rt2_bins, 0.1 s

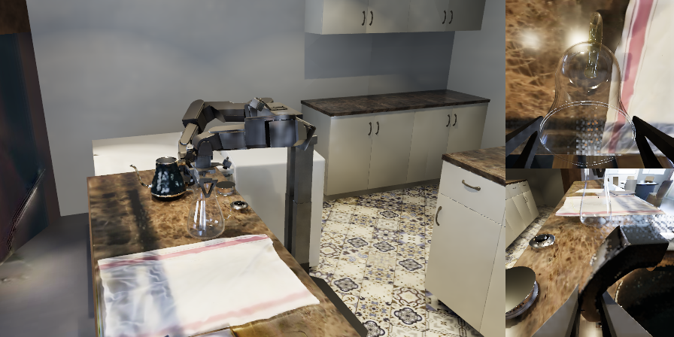R 492 -59 86, 2 97 -26, 100 -2 0, 19. L 534 324 176, 3 1 -100, -5 100 1, 99. Base. Camera 864 1815 811, -31 -89 -34, -94 33 0

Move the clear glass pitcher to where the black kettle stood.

0 128 128 128 128 128 128 255 128 128 125 127 129 128 1 128 128 128
